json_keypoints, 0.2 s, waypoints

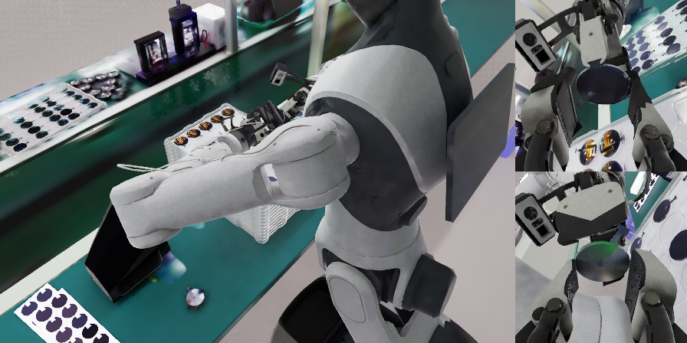R 312 -81 278, 0 100 0, 42 0 -91, 42. L 314 -62 278, 0 -100 -1, -74 0 -67, 41. Camera -237 624 937, 47 -52 -71, -74 -67 0
{"right": {"points": [312.2, -200.8, 278.1, 299.3, -80.7, 305.6, 325.2, -80.9, 249.6]}, "left": {"points": [313.2, 57.8, 278.5, 290.9, -62.1, 257.3, 336.5, -62.2, 298.2]}}

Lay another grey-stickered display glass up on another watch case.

{"right": {"points": [312.0, -200.8, 277.9, 301.7, -80.7, 300.3, 322.7, -80.9, 254.9]}, "left": {"points": [313.6, 58.4, 278.5, 286.4, -61.6, 253.3, 341.6, -61.5, 303.5]}}
